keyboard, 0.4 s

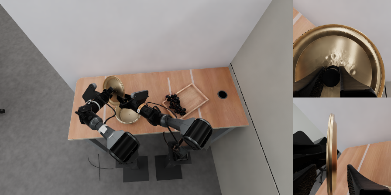R -146 794 415, -77 19 61, 58 63 52, 45. L -214 790 446, 30 52 80, 61 -75 25, 22. Camera 995, -2 89 46, 100 2 0

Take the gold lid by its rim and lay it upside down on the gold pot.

R> a1 f1 w1 x45 L> a1 x22
